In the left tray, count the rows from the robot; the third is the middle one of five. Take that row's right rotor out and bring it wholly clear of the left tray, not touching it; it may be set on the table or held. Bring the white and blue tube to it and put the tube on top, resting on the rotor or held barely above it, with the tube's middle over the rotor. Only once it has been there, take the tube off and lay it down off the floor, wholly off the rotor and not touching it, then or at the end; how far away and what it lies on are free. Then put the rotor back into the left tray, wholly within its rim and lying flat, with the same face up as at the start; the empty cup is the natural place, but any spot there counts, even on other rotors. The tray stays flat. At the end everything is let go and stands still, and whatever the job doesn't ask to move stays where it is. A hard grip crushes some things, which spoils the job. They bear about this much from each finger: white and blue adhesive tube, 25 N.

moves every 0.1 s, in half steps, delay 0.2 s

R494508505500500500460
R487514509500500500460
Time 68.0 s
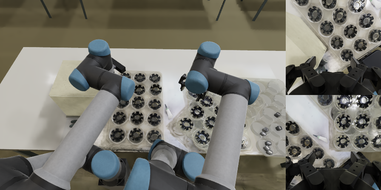C556 R560672363499600499571500430085 L458673368499600500575500433085

R466536522500502500460
R447558534
R422588551500502500464
R400614565500502500479
R382632575500504500493
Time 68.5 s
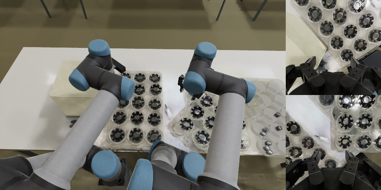C556 R557675366500600500571500430053 L458673368499600500575500433085

R372644582500504500494
R365650583
R362654586497504500500
R361656584
R361658584497504500500
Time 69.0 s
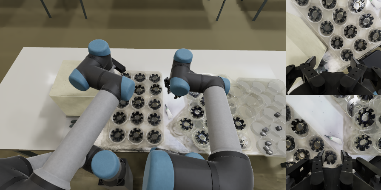C556 R540693378500600501570501428039 L458673368499600500575500433085

R378658571
R396656561
R425636542
R450618525
R471590512
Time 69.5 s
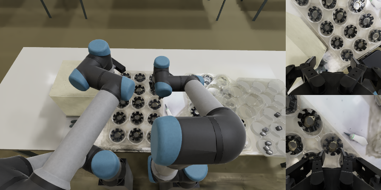C556 R521715390500600500569500427039 L458673368499600500575500433085

R483566502
R492544497
R495528494
R498518494
R499512493
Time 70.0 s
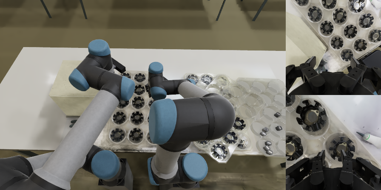C556 R517727393500600500568500427039 L458673368499600500575500433085

R499508493
R499506493
R500504494
R500502497
hold
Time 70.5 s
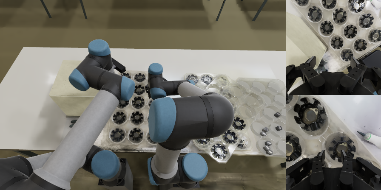C556 R516729393500600500568500427039 L458673368499600500575500433085

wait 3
R500508500
R501518501
R501532501
R501544501
R501544501
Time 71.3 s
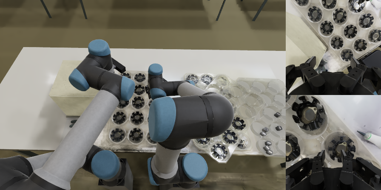C556 R516730393500600499568500427039 L458673368499600500575500433085

R501542501
R500534500
R500528500
R500520500
R501512501
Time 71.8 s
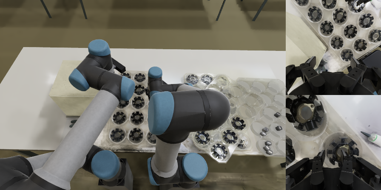C556 R516736393500600499568500427039 L458673368499600500575500433085

R501508501
R501504501
R501500501501502499461
R500498500501502499461
R500498500501502499461
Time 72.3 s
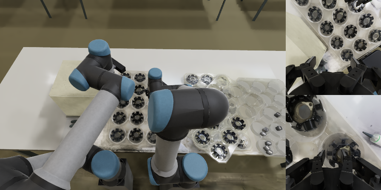C556 R516738393500600499568500427039 L458673368499600500575500433085

hold
R500498500500500500471
R500498500500500500472
R500486500500500500472
R500474500
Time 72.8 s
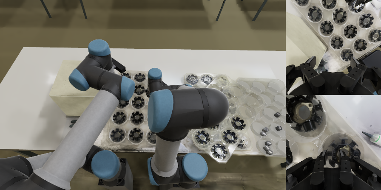C556 R517738393500600500568499426029 L458673368499600500575500433085

R500440500
R500408503
R514398509
R528398513
R568424525
R604448536
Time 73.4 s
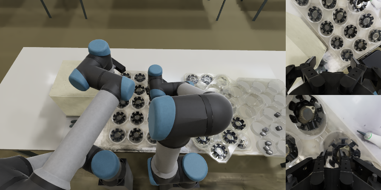C556 R517730392501600499568499427029 L458673368499600500575500433085

R639468545
R663480550
R655500547
R638516543
R600552531
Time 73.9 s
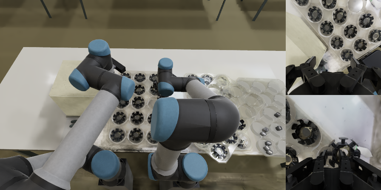C556 R532723397500600499568499427029 L458673368499600500575500433085

R565582522
R539586514
R521584508
R511566503
R507550502
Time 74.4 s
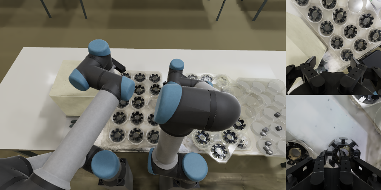C556 R546731401500600500568499427029 L458673368499600500575500433085

R504532502
R504520502
R503510500500500500514
R503504500500500500512
R501502501500500500512
